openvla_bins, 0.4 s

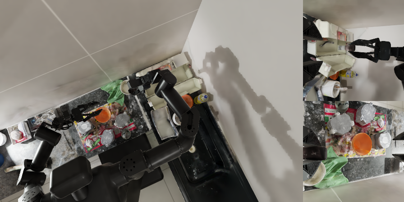R -123 -64 1204, -54 28 79, -38 -92 6, 25. L -324 35 1175, 88 -36 32, 42 90 -13, 39. Camera 1490, 0 -14 -99

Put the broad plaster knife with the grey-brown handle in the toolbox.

157 115 142 147 163 126 0 128 128 128 128 128 128 100
